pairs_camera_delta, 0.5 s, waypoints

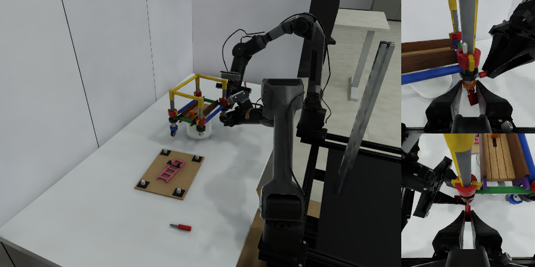R 112 -112 1206, -24 97 -2, -88 -21 43, 11. L 97 -65 1177, -62 -2 79, 73 -38 57, 29. Camera 643, 0 -84 -55

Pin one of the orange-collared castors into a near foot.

R: position x=-4 y=+4 z=-6 rotation rx=-0.4 ry=+0.3 rz=+0.2 grip=-11 | L: grip=-10
